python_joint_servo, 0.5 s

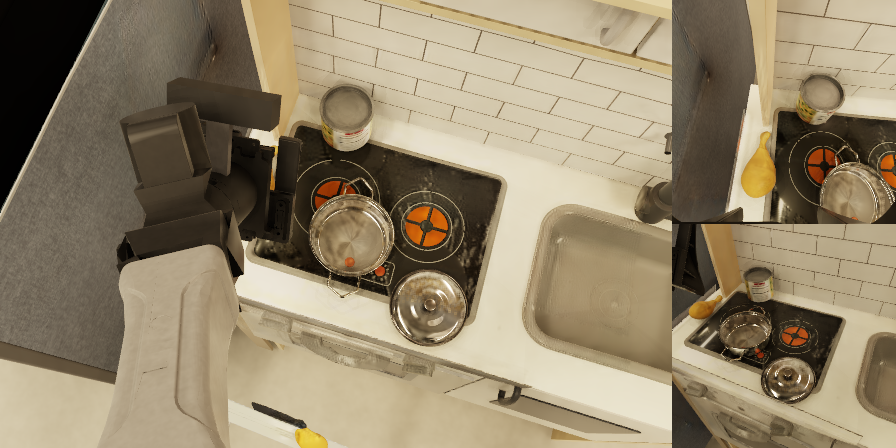R joints 31 95 52 -9 21 18, 347 152 171, 68 -1 -73, 6 -100 7, 64. Camera 149 -3 819, 29 10 -95, 30 -96 -1
arm.servo_j([0.539, 1.650, 0.906, -0.156, 0.365, 0.319])
arm.gripper.move(0.064)

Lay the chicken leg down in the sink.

arm.servo_j([0.581, 1.746, 0.896, -0.099, 0.407, 0.356])
